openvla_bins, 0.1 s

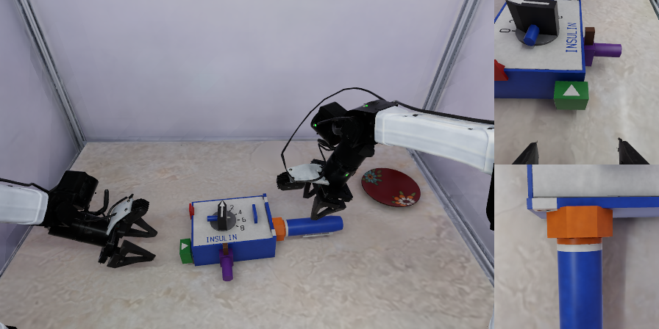R 145 91 722, -35 72 60, -12 -68 73, 59. L -210 172 698, 86 34 38, 13 58 -80, 59. Camera 665, 0 -77 -64

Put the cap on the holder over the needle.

done
